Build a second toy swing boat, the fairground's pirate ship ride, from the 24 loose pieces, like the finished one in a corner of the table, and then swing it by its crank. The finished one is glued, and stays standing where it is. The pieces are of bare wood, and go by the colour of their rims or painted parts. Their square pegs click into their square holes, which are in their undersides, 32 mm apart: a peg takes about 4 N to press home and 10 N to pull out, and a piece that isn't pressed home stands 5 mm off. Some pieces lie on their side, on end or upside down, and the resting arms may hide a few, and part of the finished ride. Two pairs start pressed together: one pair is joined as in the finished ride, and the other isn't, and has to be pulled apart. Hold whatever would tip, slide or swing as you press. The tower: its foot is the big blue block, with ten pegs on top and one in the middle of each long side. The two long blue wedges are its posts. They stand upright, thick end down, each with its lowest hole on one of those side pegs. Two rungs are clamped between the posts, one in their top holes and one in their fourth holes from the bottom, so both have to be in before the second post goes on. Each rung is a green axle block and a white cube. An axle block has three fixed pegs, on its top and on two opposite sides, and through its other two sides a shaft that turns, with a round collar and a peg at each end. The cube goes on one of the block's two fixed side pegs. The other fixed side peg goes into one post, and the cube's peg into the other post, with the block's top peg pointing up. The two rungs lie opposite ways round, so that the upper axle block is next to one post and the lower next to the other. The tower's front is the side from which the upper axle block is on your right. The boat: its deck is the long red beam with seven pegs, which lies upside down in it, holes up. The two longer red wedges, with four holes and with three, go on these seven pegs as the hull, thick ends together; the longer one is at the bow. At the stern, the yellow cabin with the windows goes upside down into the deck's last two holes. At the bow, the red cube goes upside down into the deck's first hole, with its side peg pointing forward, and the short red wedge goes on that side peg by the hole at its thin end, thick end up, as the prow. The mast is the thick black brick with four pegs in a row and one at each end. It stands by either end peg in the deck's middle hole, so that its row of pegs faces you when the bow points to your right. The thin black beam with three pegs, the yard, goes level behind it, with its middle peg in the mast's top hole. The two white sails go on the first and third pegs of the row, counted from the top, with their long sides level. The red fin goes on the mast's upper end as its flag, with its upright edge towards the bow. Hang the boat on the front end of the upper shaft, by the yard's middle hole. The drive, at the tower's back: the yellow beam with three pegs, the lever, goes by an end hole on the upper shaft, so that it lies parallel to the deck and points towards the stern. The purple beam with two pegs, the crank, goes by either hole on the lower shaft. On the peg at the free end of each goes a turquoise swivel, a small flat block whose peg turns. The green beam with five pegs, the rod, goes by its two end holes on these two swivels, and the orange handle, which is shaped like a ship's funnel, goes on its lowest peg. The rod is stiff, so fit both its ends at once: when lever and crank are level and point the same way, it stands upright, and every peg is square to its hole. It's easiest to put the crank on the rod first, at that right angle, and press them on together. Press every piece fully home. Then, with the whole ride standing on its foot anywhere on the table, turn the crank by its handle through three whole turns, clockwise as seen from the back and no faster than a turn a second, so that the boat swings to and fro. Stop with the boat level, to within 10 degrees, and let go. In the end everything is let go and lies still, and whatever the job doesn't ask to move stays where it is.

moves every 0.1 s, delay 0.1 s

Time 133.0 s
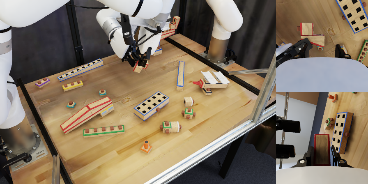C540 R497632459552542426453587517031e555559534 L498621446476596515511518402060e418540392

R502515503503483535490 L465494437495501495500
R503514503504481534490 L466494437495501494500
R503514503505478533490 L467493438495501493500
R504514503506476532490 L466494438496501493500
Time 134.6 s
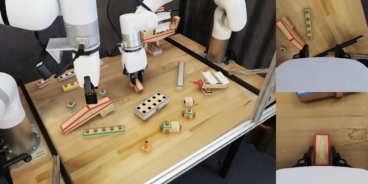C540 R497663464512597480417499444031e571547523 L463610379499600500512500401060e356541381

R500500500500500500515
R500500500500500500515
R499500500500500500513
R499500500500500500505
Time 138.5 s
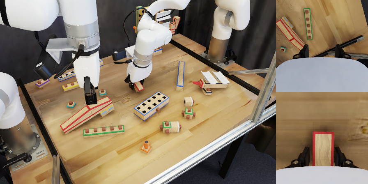C540 R495670468485597521418500442039e574550511 L463611379499600500512500401060e356541381

R500500500500500500469
R500500500500500500469
R500500500500500500469
hold
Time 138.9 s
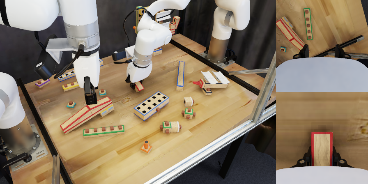C540 R495670468485597521418500442031e574549512 L463611379499600500512500401060e356541382

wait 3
R500488501 L495507504499508500500
R500475501 L490514509499516501500
R510458502505501505490 L484521514497528503500
R522447504510501510490 L482524516496538503500
R536442504518499517490 L482524515494540503500
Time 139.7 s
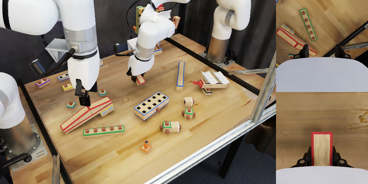C540 R498658470481594528417500444031e580545514 L458617383497600498477498403060e354542385

R541442509526500523490 L483523513494541503500
R546444505527499523490 L484521513493541503500
R545444504525499522490 L484520512492541502500
R535457503517499515490 L485519512491540501500
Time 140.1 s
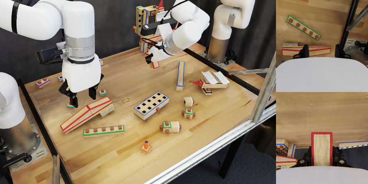C540 R512636474458572556417495444031e594539515 L452625388491599494428490432060e352544392

R525471500510498508490 L486519511491540501500
R511485502504500504490 L486520511491541500500
R504496498 L485520511490541500500
L484520512489540500500
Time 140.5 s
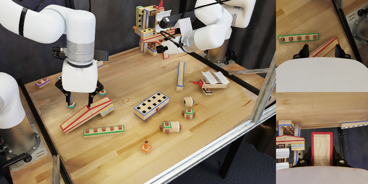C540 R523622475448553567419493442031e599538516 L446634394484598489401484499060e352546400

L484520512488540499500
L483522513487539498500
L482523514487538498500
L482526512489531499500
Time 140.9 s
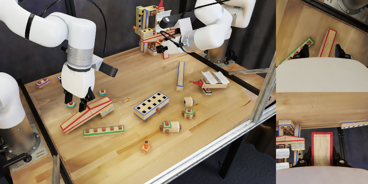C540 R523622475448553567419492442031e599538516 L440641400479597485416490554060e351549407

L482528510490525499500
L485529503494513500500
L489528496
L492517496
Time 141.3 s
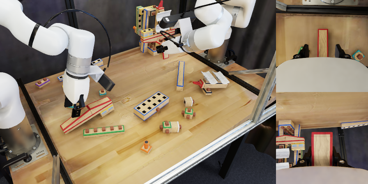C540 R523622475448553567419492442031e599538516 L434653404475595482441500581060e350552412

L496505498
hold
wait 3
L496512498
L493524495
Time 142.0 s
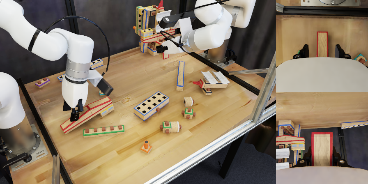C540 R523622475448553567419492442031e599538516 L432657403475595482441500581060e351551411

L488529493
L488528493
L491520495
L493512496
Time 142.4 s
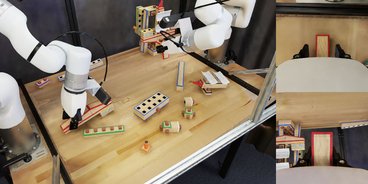C540 R523622475448553567419492442031e599538516 L429667401475595482441500581060e354549411

L497505499499501500460
L498502499499501500460
L500501500500500500460
L500500500500500500469
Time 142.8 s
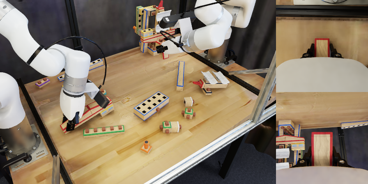C540 R523622475448553567419492442031e599538516 L428669400474595481442501581031e356548411

L500500500500500500469
L500500500500500500469
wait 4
L500488500
L500477500
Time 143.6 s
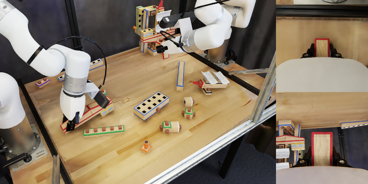C540 R523622475448553567419492442031e599538516 L428669400474594481442500581031e355548411

L513465509501496498490
L521458517501492497490
R493506495 L537456530502485496490
R486513489 L546458538502479496490
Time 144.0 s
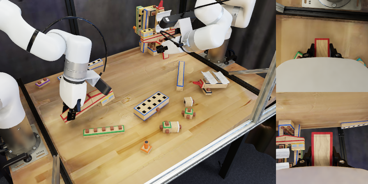C540 R523623475448553567419492442031e598539514 L432655404476595478435501576031e350551410

R474524481 L548459542501474497490
R464531474 L547460542500470497490
R461534472 L544463541499470498490
R462533472 L541465539498470498490
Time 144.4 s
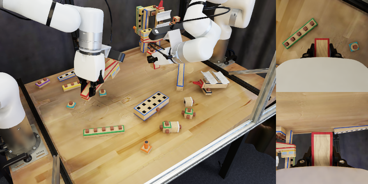C540 R513631468448553566419492442031e592544506 L449640417488595472413503549031e358546409

R471521478 L539466538497470499490
R480509485 L539465537495470499490
R490492492 L539467537495471500490
R497482499 L538468539495473501490
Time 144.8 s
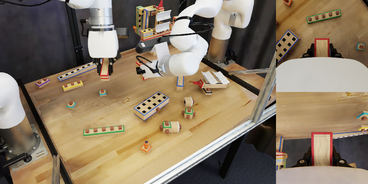C540 R501639459448553567419492442031e584554495 L466626430503593463400506506031e371540408

R500486500 L541474542493473502490
R500495500 L543479548492471502490
L543494554492472503490
L544507555490475502490
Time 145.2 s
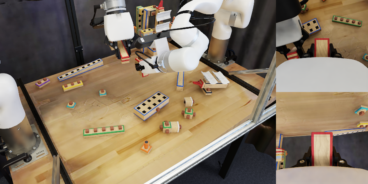C540 R500635459448553567418492443031e585553496 L485616447518588457408499461031e390540412

L536511540492484501490
L527508529496491500490
L514503515498496499490
L504500506
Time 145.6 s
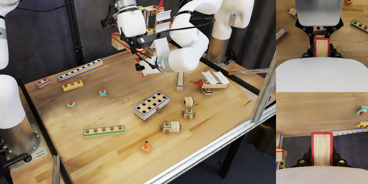C540 R500635459448553567419492443031e585553496 L498619461525584453418493443031e395551430

L501499502
L501499500
hold
hold
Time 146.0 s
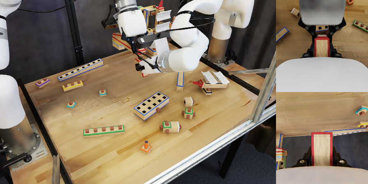C540 R500635459448553567419492443031e585553496 L499619462526584453419493442031e396552431

hold
R500499500
R500497500
R500495501
R500494500
R500495500
R500497500
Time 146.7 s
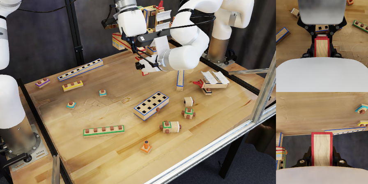C540 R500633459448553567419492442031e585552497 L499619462526584453419493442031e396552431

R500497500
R500497500
R500498500
hold
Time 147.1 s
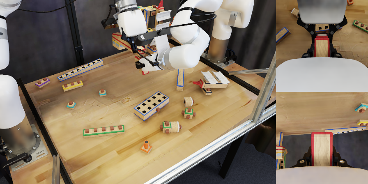C540 R501632459448553567419492442031e585552497 L499619463526584453419493442031e396552431

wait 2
R500498500501500501490
R500496500
R500496500
R500496500
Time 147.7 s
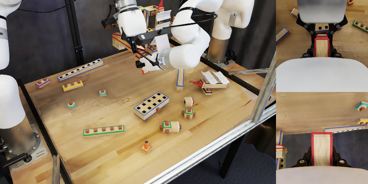C540 R501631459448552567419492442031e586552497 L499619462526584453419493442031e396552431

R500495500
R500495500
R500495500
R500495500
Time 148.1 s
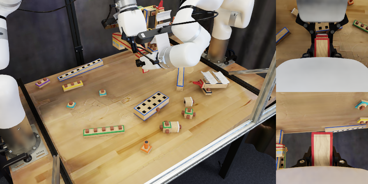C540 R501630460448552567419492442031e586551498 L499619463526584453419493442031e396552431

R500495500
R499495500
R499496500
R499496500 L499502500
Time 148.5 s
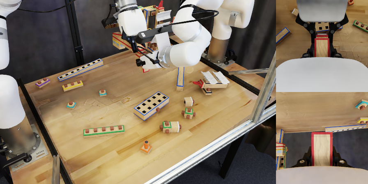C540 R501629460448552567419493442031e586551498 L499618463527584453419494442031e396552431

R499497500 L499502500
R499497500 L499502500
R499497500 L499502499
R499497500 L499502499
R499497500 L499502500
R499498500 L499502500
R499498500 L499503500
L499503499
L499503499
R499502499 L499503500
R498505499 L499503500
R498504500 L499503499500500501519
R499503500 L499503500500500501519
R500503500 L499502500500500500516
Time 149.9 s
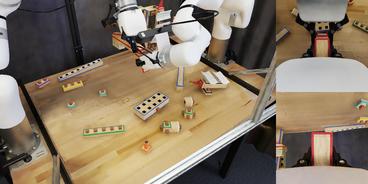C540 R500629459447552567419492442031e586551498 L499619462526584453419493442038e396552431

R502505500 L500500500500500500505
R502506500
R503506500
R503506500
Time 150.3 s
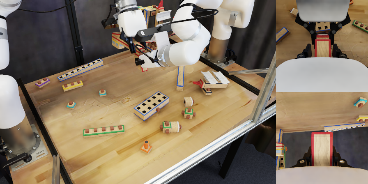C540 R500628459447552567419491443031e586551498 L499619462526584453419493442049e396552431

R502506500
R502506500
R503506500 L497493505
R503506500 L495485509
R502506500 L489470518499499499506
R502506500 L483459523499500499506
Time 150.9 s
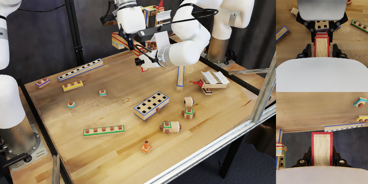C540 R500628460447552567419491443031e586551498 L497615464525584452418492443049e396552432

R498506489497501499490 L472462525494500498500
R494507478494501498490 L464469521489500497500
R488508463487501498490 L460498521486500497500
R484509452482502497490 L462520519486500497500
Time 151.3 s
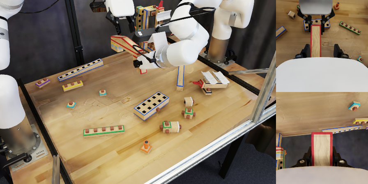C540 R498629453449558564418488445031e584554496 L484603472525578442417486446054e393556436

R485507459486501498490 L473532507489500498500
R488506468490501499490 L484531499493500499500
R496507483495500499490 L496524487496501500500
R500505494 L504520483
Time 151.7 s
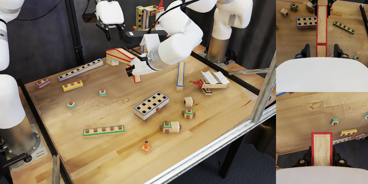C540 R492630439451569553416479449031e580559492 L474614475527569432417481448054e387562441

R503506500 L503510487
R503506500 L501503493
R502507500
R502506499
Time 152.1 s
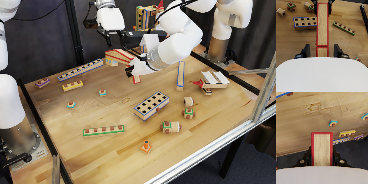C540 R492630438451570552416479449031e580560492 L475618471527568432417481448054e385561440

R502506499
R503506499
R503507500
R503507500
R503506500
R502506499
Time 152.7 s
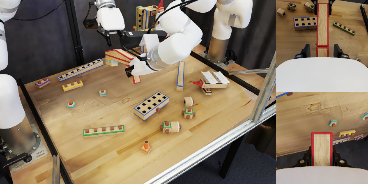C540 R492630438451570552416479449031e580560492 L475617471527568432417481448054e385561440

R502506499
R503507499
R503507500
R503507500
R503506499
R502506499
R502506499
R503506499
R503507500
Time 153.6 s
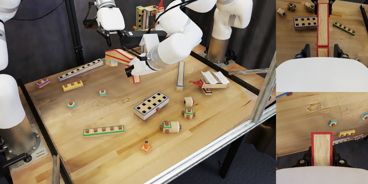C540 R492630438451570552416479449031e580560492 L475617471527568432417481448054e385561440

R502505500
R501503500
R501502500
R501502500
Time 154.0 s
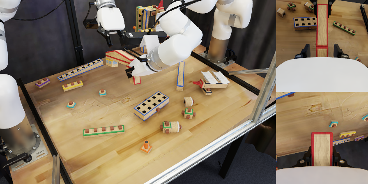C540 R492631438451570552416479449031e580560491 L475617471527568432417481448054e385561440

R501502500
R501502500
R501502500 L502508492
L505516485499500500500
L505519479
L505518480498501500500
L503513485
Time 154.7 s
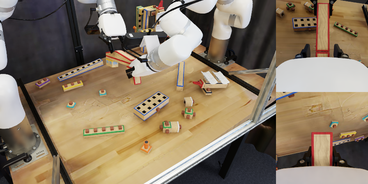C540 R492631438451570552416480449031e580560491 L477623466527567431417481448054e384560439

L501509490
L500504496499500500460
L500502498499500500460
L500501500500500500460
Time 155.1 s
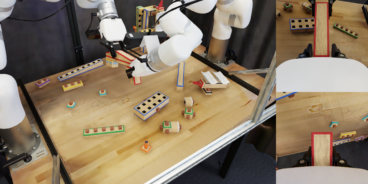C540 R492631438451570552416480449031e580560491 L478626462527566430416480449038e383560439

L499501500500500500469
L499500500500500500469
L500500500500500500469
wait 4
R500500500500500500519
R500500500500500500519
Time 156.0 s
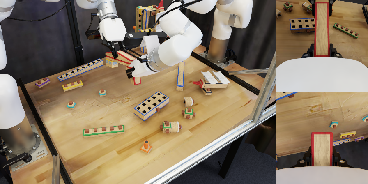C540 R492631438451570552416480449032e580560491 L478626462527566430417480449031e383560439

R500500499500500500516
R500500499500500500505
hold
hold
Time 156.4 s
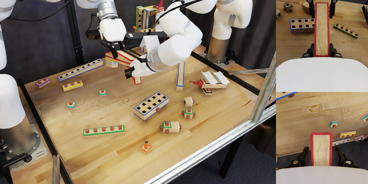C540 R492631438451570552416480449048e580560491 L478626462527566430417480449031e383560439

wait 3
R505493495
R510486490
R519482487498502499509
R525481489495505499509
R539491505488514499506
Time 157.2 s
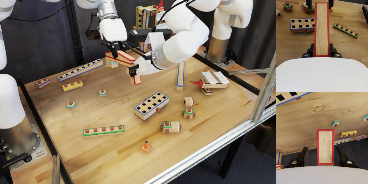C540 R498626435454571553415480452053e582559491 L478626462527566430417480449031e383560439

R552501520482523498500
R554506531482530495500
R552508532482535494500
R547507530484538493500
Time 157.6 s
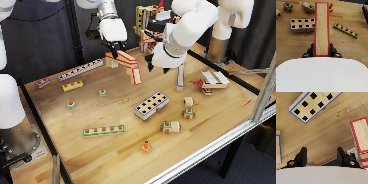C540 R520627442477586545403477494056e587549502 L478626462527566430417480449031e383560439

R546507530487539492500
R542507528492536492500
R540507527496533491500
R542513526499536489500
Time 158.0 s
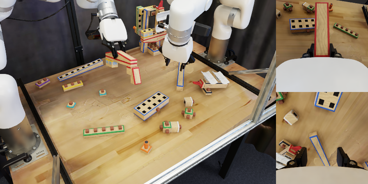C540 R537630451506594534411489545056e591541513 L478626462527566430417480449031e383560439

R545517526501540487500
R540525522504537486500
R534529518506534486500
R533538515507527487500
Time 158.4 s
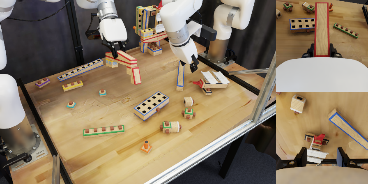C540 R557638459543588519454503589056e593538520 L478626462527566430417480449031e383560439

R532545514507520489500
R528539511505510494500
R522530510503502498500
R512514504
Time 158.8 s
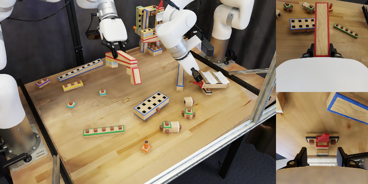C540 R568653463556582513477500597056e591539519 L478626462527566430417480449031e383560439

R506504503
R500500500
hold
R506509502
R513518503
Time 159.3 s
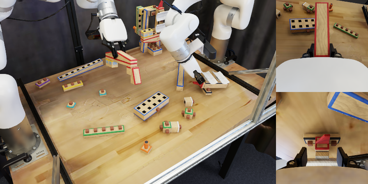C540 R570656464556581513477500597056e591539518 L478626462527566430417480449031e383560439

R518521506
R517520506
R512515504
R509510503
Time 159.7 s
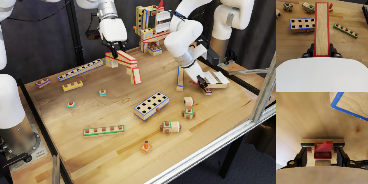C540 R576663465556581513477500597056e591539517 L478626462527566430417480449031e383560439

R504504502501501500460
R502501501501501500460
R500500500500500500460
R500500500500500500469
